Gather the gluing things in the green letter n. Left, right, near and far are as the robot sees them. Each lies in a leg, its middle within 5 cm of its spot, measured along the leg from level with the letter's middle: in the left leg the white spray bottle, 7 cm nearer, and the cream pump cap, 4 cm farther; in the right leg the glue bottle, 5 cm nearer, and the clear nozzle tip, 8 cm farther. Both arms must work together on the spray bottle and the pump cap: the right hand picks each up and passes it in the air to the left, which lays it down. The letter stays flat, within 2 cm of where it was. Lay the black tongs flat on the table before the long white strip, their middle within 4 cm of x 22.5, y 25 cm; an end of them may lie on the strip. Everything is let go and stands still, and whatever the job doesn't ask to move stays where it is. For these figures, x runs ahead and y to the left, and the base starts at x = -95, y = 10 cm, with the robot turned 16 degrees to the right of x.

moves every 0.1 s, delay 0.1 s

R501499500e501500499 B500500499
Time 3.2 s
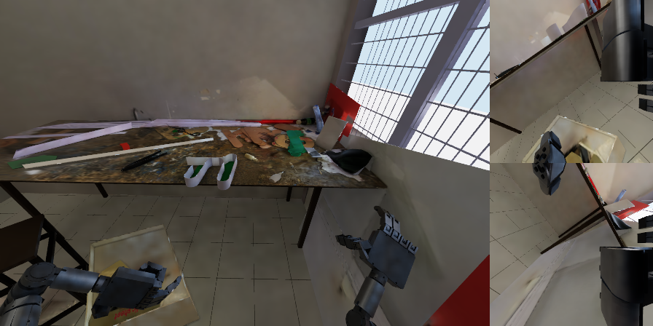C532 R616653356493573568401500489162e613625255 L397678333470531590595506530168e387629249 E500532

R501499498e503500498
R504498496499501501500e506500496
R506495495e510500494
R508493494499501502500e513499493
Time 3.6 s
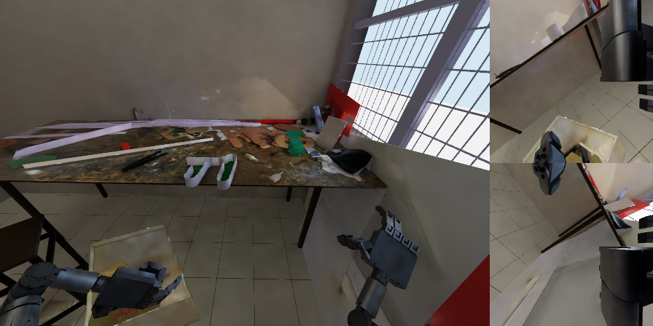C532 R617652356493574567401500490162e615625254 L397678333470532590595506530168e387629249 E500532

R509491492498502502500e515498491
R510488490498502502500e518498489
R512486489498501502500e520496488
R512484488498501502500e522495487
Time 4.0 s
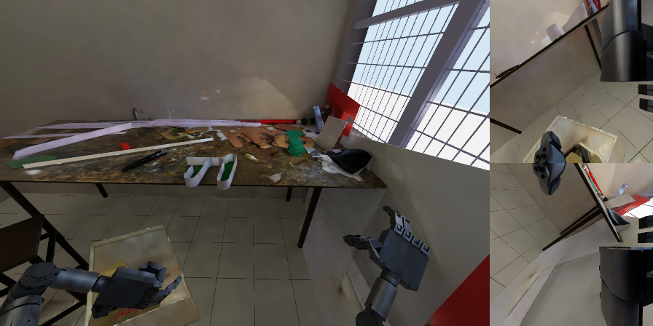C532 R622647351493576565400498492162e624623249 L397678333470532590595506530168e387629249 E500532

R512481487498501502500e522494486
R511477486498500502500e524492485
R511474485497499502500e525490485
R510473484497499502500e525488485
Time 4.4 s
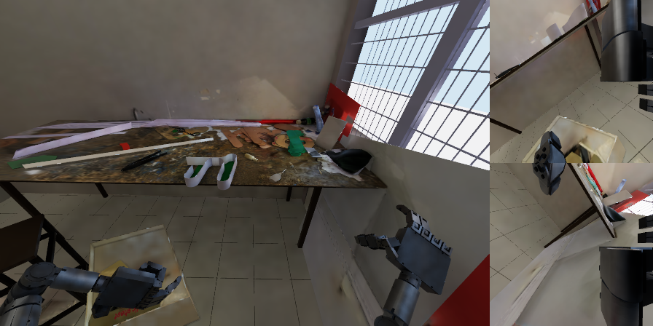C532 R627637345493579561400496493162e634620244 L397678333470532590595506530168e387629249 E500532

R509471483498499501500e523487486
R508468484498498501500e522486487
R507468484498498501500e521485487
R504468483498497501500e519485489
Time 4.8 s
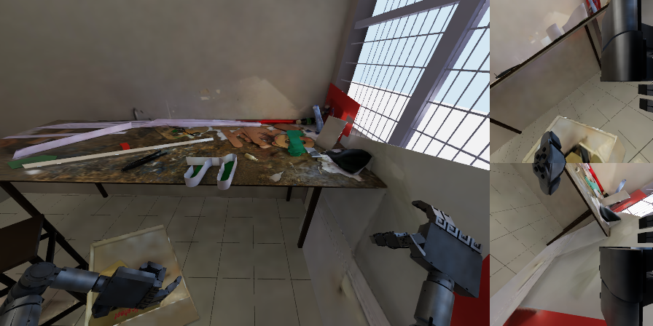C532 R631624338491582557401496490162e644614238 L397678333470532590595506530168e387629249 E500532

R503470484498497501500e518484489
R503470485498497501500e516485491
R501472486498497501500e514486493
R500475488498497501500e512487494
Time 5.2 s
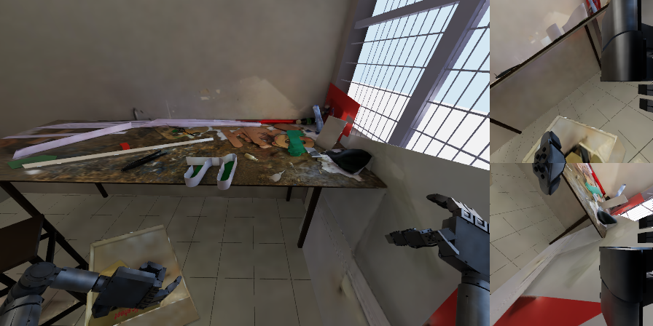C532 R632611331488584553401495486162e652607234 L397678333470532590595506530168e387629249 E500532

R500479490e510489495
R501483492499498500500e507491496
R500488495e506493496
R500492497e502497499
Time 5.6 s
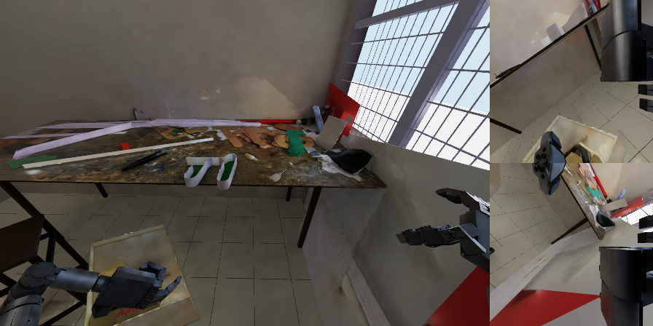C532 R632604327487585551402496483162e655603232 L397678333470532590595506530168e387629249 E500532

R500497499e501499499
hold
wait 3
L499499502501501502500e498500501
L496495509504505506500e494498504
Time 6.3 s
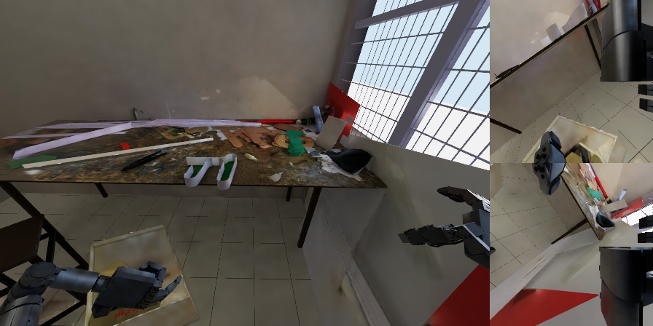C532 R632603327487585551402495482162e656603232 L397678333470531590595506530168e385628249 E500532

L493490517508511512500e488496508
L488484525513517519500e481493511
L486478531516521525500e476490513
L485473535518525530500e471487516
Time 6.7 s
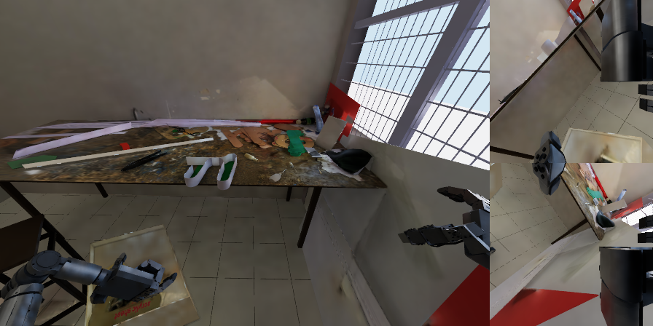C532 R632603327487585551402495482162e656603232 L392672343487508599595530510168e378625253 E500532

L484468536519530535500e467482517
L483464534519533538500e464477518
L484461531519536542500e462473516
L483461526517537545500e461468514
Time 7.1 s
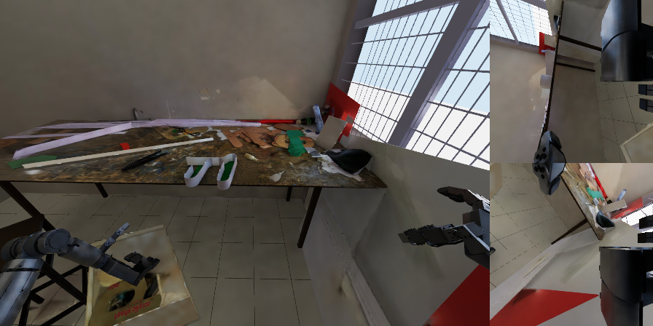C532 R632603327487585551402495482162e656603232 L385656358541488590559579484168e364616259 E500532

L480463519515538547500e460463511
L476466512512538549500e461459506
L469468505508536551500e463454503
L464473497504533552500e466452498
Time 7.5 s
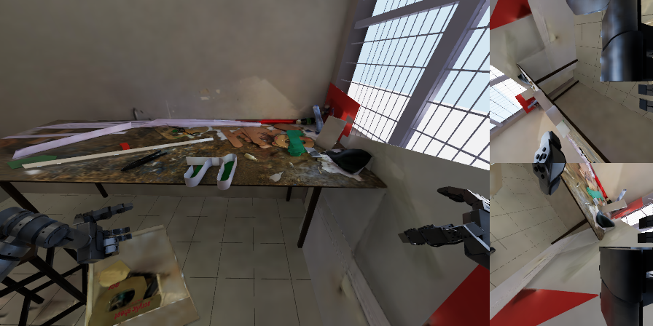C532 R632603327487585551402495482162e656603232 L375642364582525551478597487168e348599262 E500532

L458476491501530551500e470452492
L455477486498527549500e474452487
L451477483496523546500e479454484
L450478478494519543500e483456480
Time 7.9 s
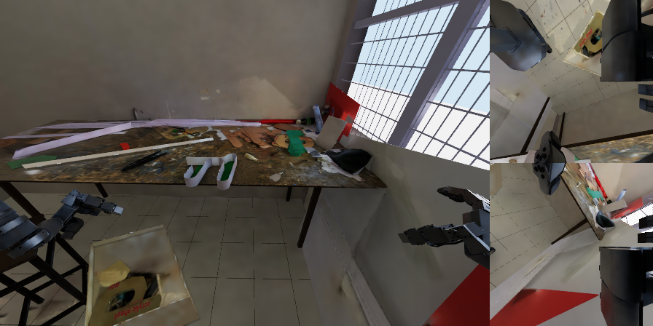C532 R632603327487585551402495482162e656603232 L356631358554582517416554509168e336579257 E500532

L452478477493515539500e488462479
L456479477493512534500e491467478
L464480479494509528500e494473480
L470484481495506523500e496479483
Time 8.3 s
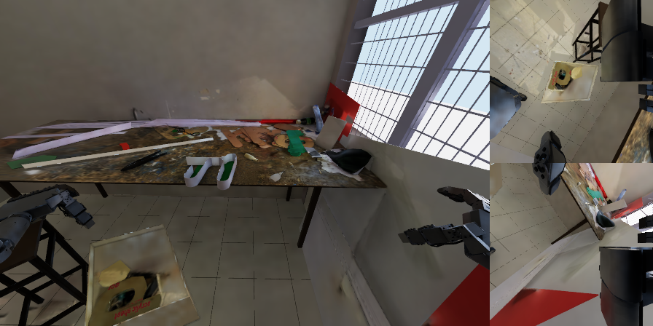C532 R632603327487585551402495482162e656603232 L337623348506600499403506524168e332565249 E500532

L479489486496504515500e498485487
L489494492497502508500e499491492
L496497497499501503500e500497497
hold
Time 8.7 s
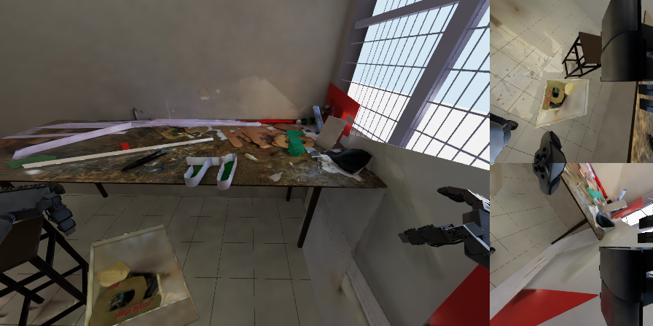C532 R632603327487585551402495482162e656603232 L332619344491599495404493528168e331560245 E500532

hold
hold
hold
E428598
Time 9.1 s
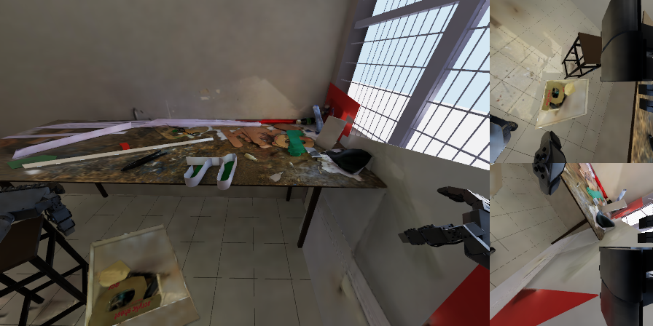C532 R632603327487585551402495482162e656603232 L332619344491599495404492528168e331559245 E496537

E428598
E474553
E498512
hold
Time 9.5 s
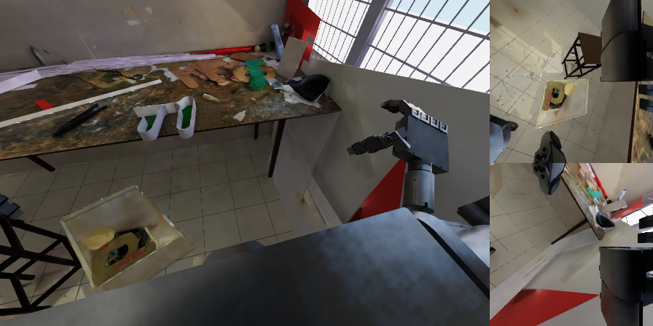C552 R606599350475585546409495459162e652599264 L310615293492599493400492504168e334555197 E486551

hold
B504499506
B508497511
B512496516
B514495519
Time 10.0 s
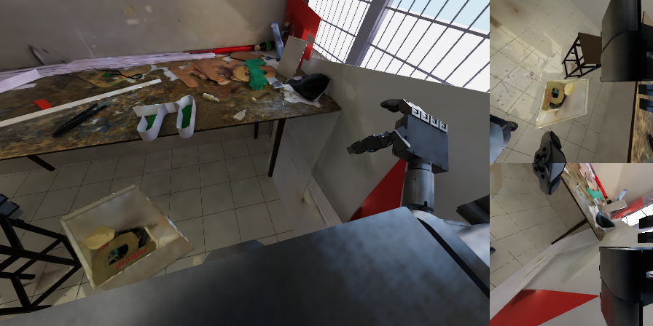C552 R607600352476585547408495461162e651600265 L310617301492599493400492506168e332557204 E486551

B515495521
B515494522
B516494522
B516494522
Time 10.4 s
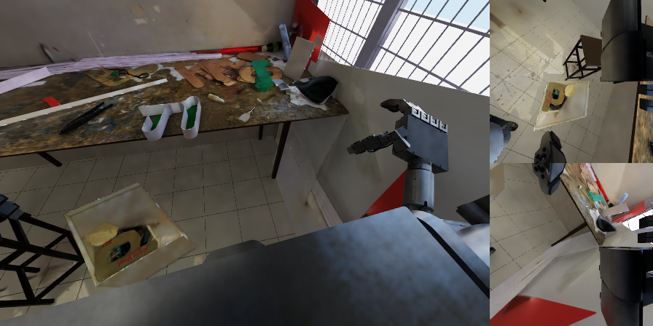C553 R606601352475585546409495459162e651600265 L310617296492599493400492504168e333557200 E486551

B516494522
B516494522
B515494522
B515494522
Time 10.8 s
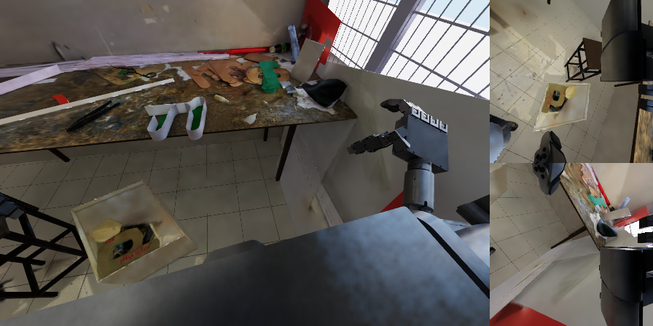C552 R602599352475585546409495460162e647598265 L306615296492599493400492504168e329555200 E486551

B515494522
B515494522
B516494522
B516494522
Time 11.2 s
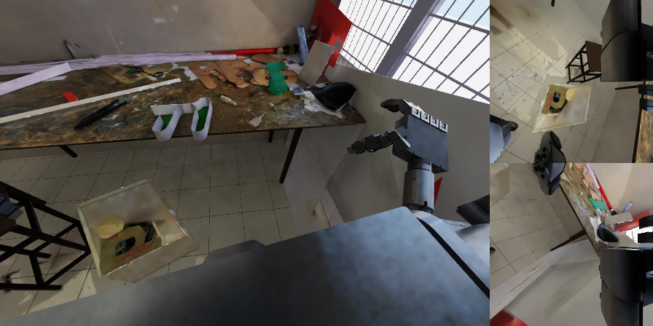C553 R607601349475585546409495459162e653600262 L312617293492599493400492504168e335557196 E486551

B516494522
B515494523
B515494523
B515494522
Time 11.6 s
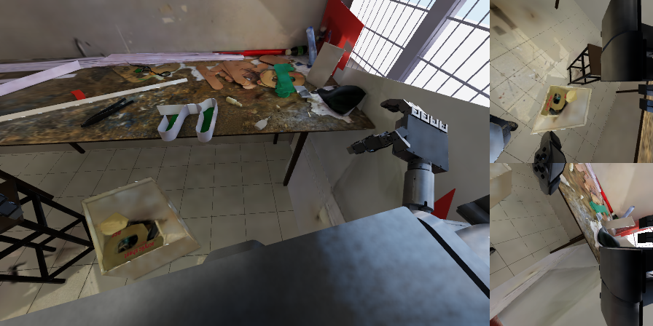C552 R606600353475585546409495460162e652600267 L311616299492599493400492505168e333556202 E486551

B515494522
B515494522
B515494522
B515494522
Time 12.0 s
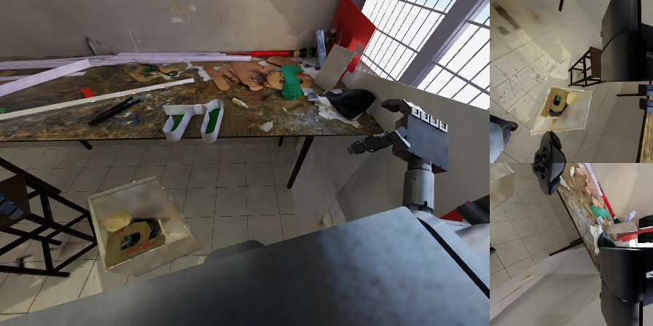C553 R606602353476585547408495461162e650602266 L309619301492599493400492506168e331558205 E486551

B515494523
B516494522
B516494522
B516494522
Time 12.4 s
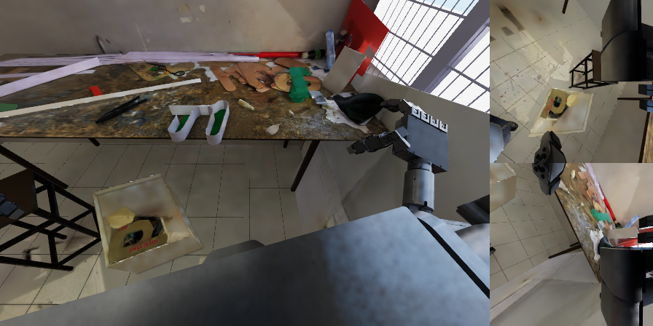C553 R604600355474585546409495458162e651600270 L309616295492599493400492503168e334556199 E486551

B515494522
B515494522
B515494522
B515494523
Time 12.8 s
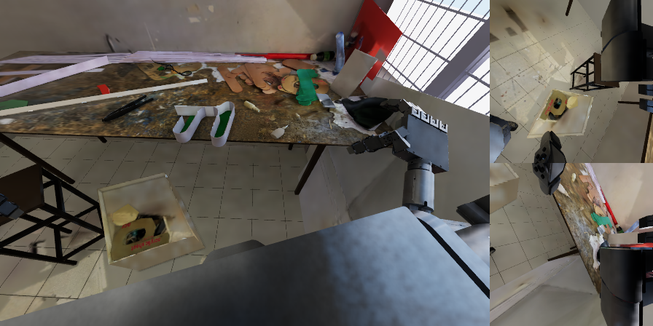C551 R601601358475585546409495459162e647601272 L306617302492599493400492504168e329557206 E486551

B515494523
B515494522
B515494522
B515494522
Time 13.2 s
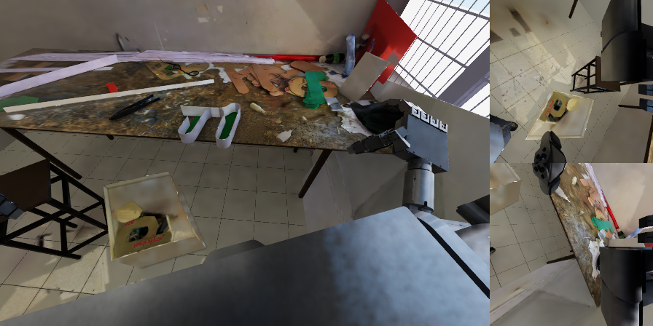C552 R605598355475585546409495458162e652598269 L310615296492599493400492503168e334555200 E486551

B515494522
B515495522
B515495522
B515495522
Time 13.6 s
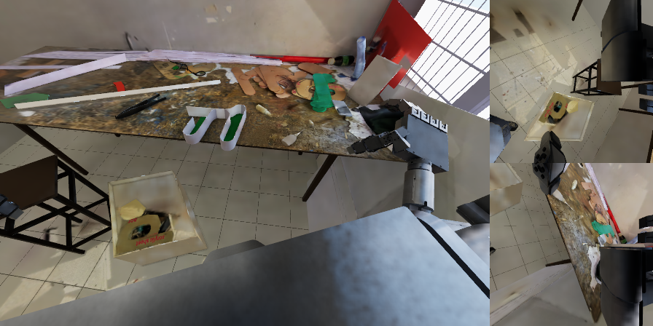C552 R606602354474585546409495458162e653602268 L312618293492599493400492502168e337558197 E486551

B515495522
B516495522
B516495522
B516496523
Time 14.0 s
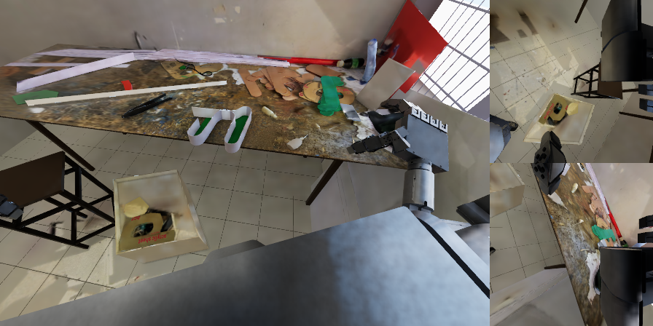C552 R605599353475585546409495459162e650599267 L309616297492599493400492504168e332556200 E486551

B516496523
B516496523
B516496522
B516496522
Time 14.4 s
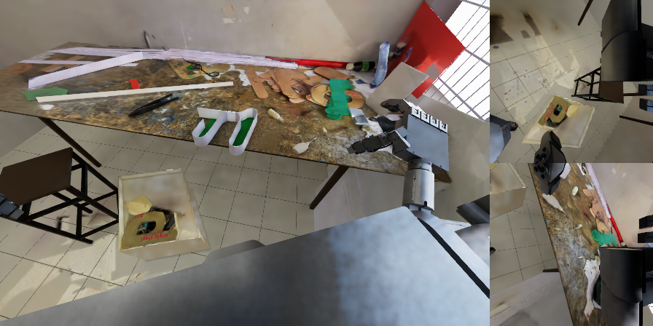C552 R606600351475585546409495460162e651600265 L310616296492599493400492504168e333556200 E486551

B516497522
B516497522
B516497522
B516496522
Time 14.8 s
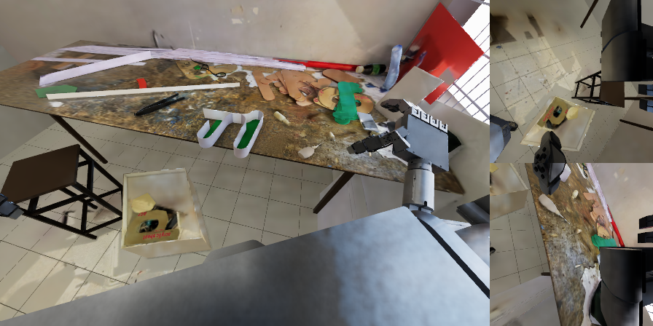C552 R603598351475585547408495460162e647598264 L307614298492599493400492505168e329554201 E486551

B516496522
B516496522
B516496522
B516497522
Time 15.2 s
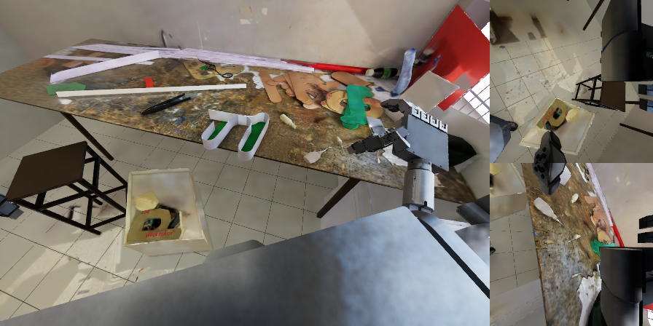C552 R608598358475585546409495459162e654598272 L313615300492599493400492503168e337555204 E486551

B516497522
B516497522
B516496523
B516496523
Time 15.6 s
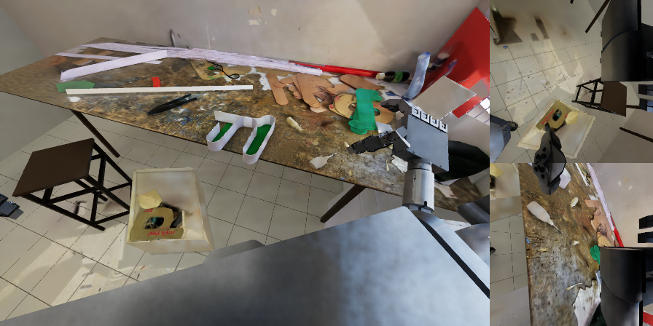C552 R606600354475585546409495459162e652600268 L311617298492599493400492504168e334557202 E486551

B517496523
B517496522
B517496522
B516496522
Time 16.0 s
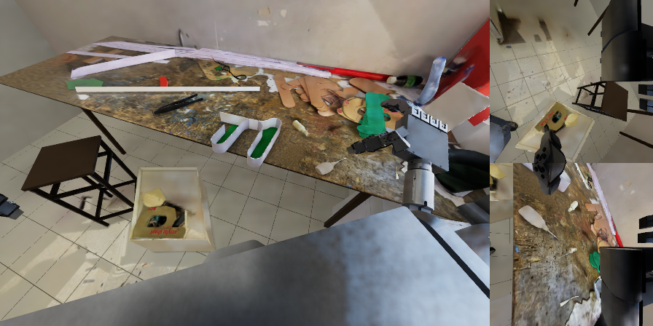C552 R608601352475585546409495459162e654600266 L312617296492599493400492504168e336557199 E486551

B516496522
B516496522
B516497522
B516497522
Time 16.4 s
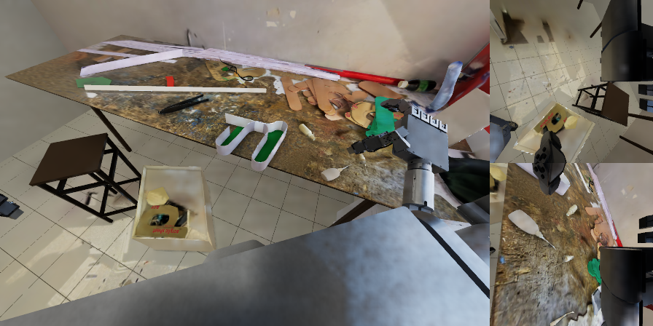C552 R604598353475585546409495460162e649598267 L308614299492599493400492505168e330554202 E486551

B516497522
B516496522
B516496522
B513497517
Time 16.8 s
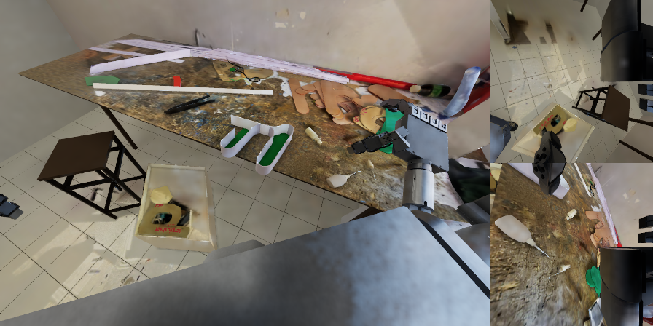C551 R607598356475585546409495459162e654598270 L312615298492599493400492504168e336555202 E486551

B509498511
B505499506
hold
hold
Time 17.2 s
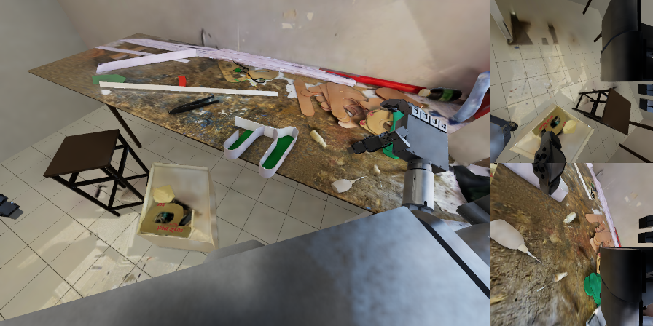C553 R607601347476585547408495460162e652601260 L311618295492599493400492505168e333558199 E486551

hold
hold
R500500500500500500460 L500501500500500500460
R500500500500500500460 L500500500500500500460
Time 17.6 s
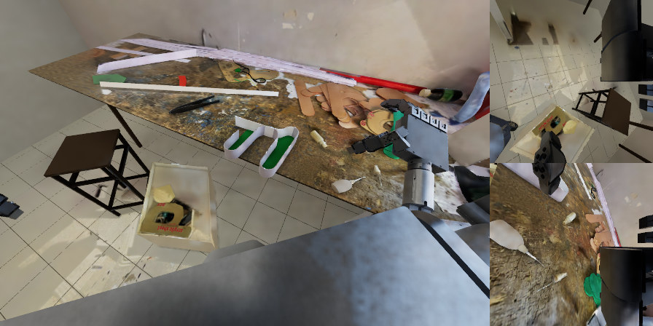C553 R607601347476585547408495461148e652601260 L311618295492599493400492506153e333558199 E486551

R500500500500500500460 L500500500500500500460
R500500500500500500460 L499500500500500500460
R500500500500500500460 L500501500500500500478
R500500500500500500460 L500500500500499500493
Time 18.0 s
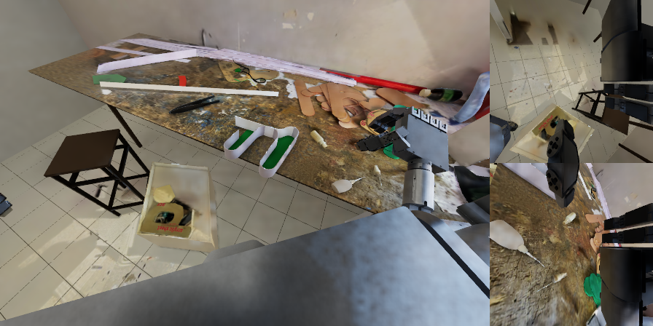C553 R607601347476585547408495461076e652601260 L311617295492599493400492506087e333557199 E486551

R500500500500500500466
R500500500500500500484
hold
hold
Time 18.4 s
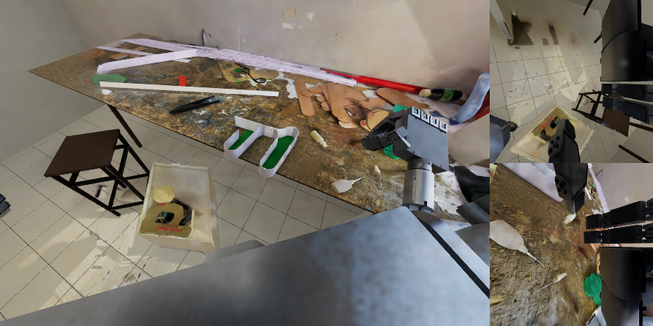C553 R607601347476585547408495461032e652601260 L311618295492599493400492505084e333558199 E486551

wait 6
R501501500e502498499
R505505500498501501500e503496498
R510509499496502502500e505494496
R515512499495503502500e508490495
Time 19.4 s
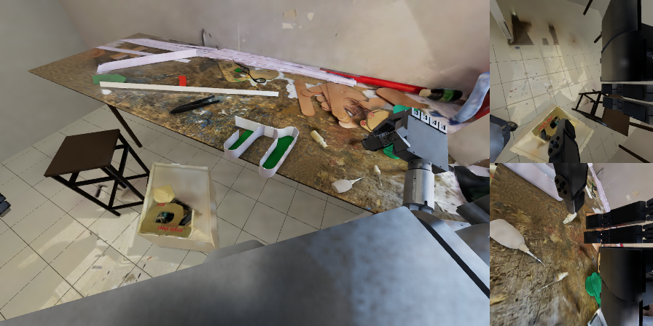C553 R609603347474586545408492462032e653599259 L311618295492599493400492505084e333558199 E486551

R520516498493504502500e510487494
R524519497492505503500e512483493
R529520495492506503500e513480492
R533521493491507503500e514477492
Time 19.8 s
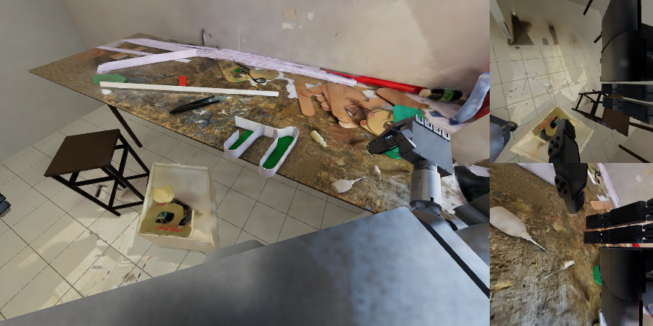C553 R620611346473589537406484471032e657593257 L311618295492599493400492505084e333558199 E486551

R536521491490508503500e514474494
R539520490490510503500e514471496
R541518488490511503500e513469498
R542515487490511503500e512466500
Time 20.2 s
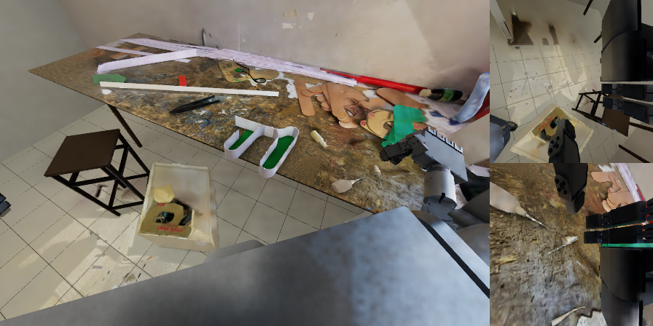C553 R636620341472592527404475488032e663581255 L311618295492599493400492505084e333558199 E486552

R542512485491513502500e511464503
R541509484492513501500e508464507
R540505485492513501500e507461509
R538501486493514501500e504462514
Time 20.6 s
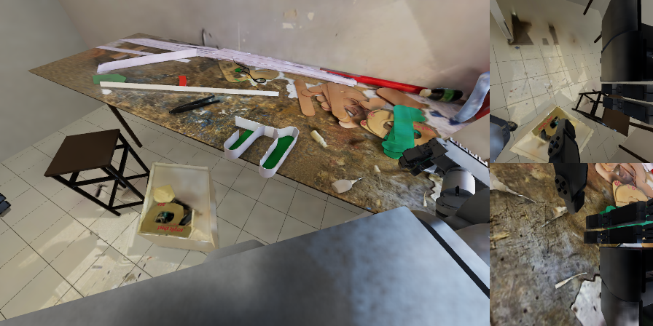C553 R654625334473594520405471511032e667566257 L311617295492599493400492505084e333558199 E486552

R535499486494514500500e501463518
R532499486495514499500e498465522
R527497487495513498500e495468526
R522495488495512497500e492470529
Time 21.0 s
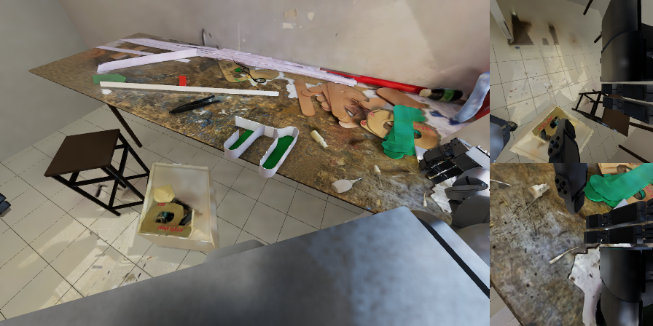C553 R668624328478596518410473534032e666551266 L311617295492599493400492505084e333558199 E486552

R518494490497512497500e489474531
R513495491497511496500e486478534
R509497490496510495500e483482536
R505497492496509495500e481485536
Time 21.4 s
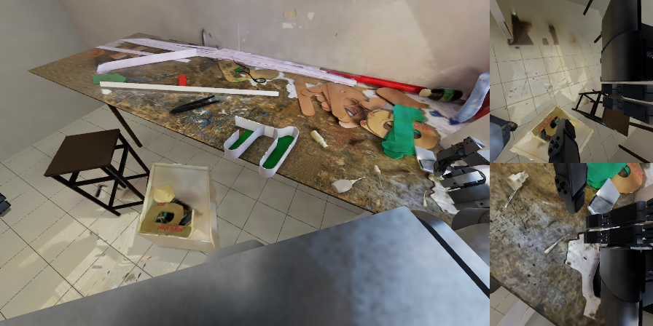C553 R675622323486598517417479552032e661541280 L311617295492599493400492505084e333558199 E486552

R501497493497508495500e480490535
R498499491497507495500e479495535
R495501490496506495500e479500533
R492501490496505495500e478504532
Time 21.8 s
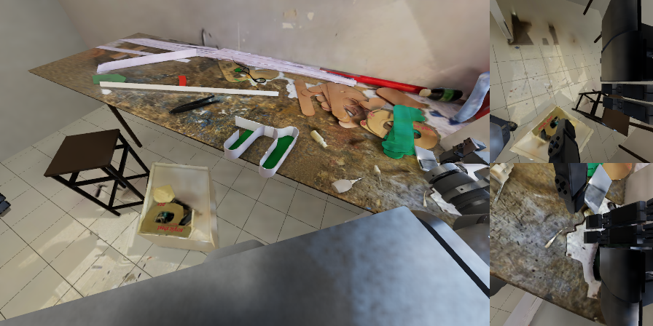C553 R675621319495599513423488563032e653538295 L311617295492599493400492505084e333558199 E486552

R491502489496504494500e478508531
R490503489496503494500e478511529
R489504487496502495500e479512525
R489503487496502495500e480513522
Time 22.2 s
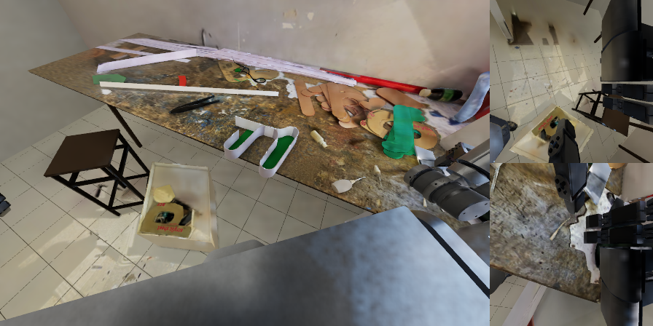C553 R672622314503600509426497567032e645541305 L311617295492599493400492505084e333558199 E486552

R489503488495501496500e481513519
R490502488496501496500e483513516
R490502489497501496500e485514514
R491502490496500497500e487513511
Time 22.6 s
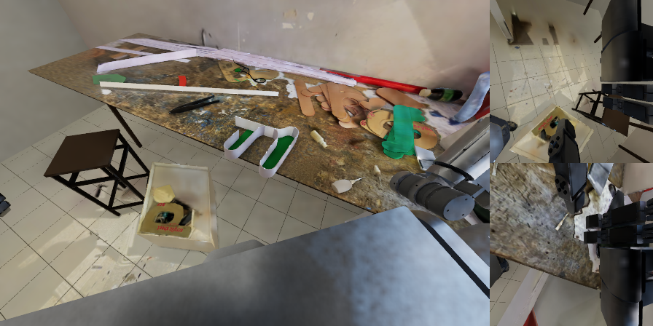C553 R667623308510599503428505569031e637547313 L311617295492599493400492505084e333558199 E486552

R492501492497500498500e489510508
R494501493498500498500e491509507
R496501495e493507505
R497501498499500499500e496504502
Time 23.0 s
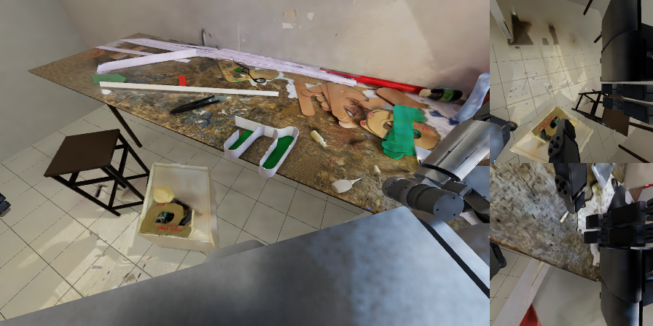C553 R664623304514599499429511569031e633551317 L311617295492599493400492505084e333558199 E486552

Re499502501
hold
hold
hold
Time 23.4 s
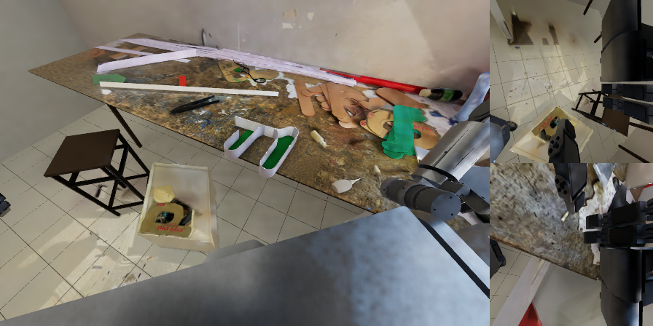C553 R664623304514599498429512569031e631554318 L311617295492599493400492505084e333558199 E486552

hold
R501509501e497506502
R501529502500501500500e488521507
R501543501e481532510
R500537500e483528507
R499516500e492513503
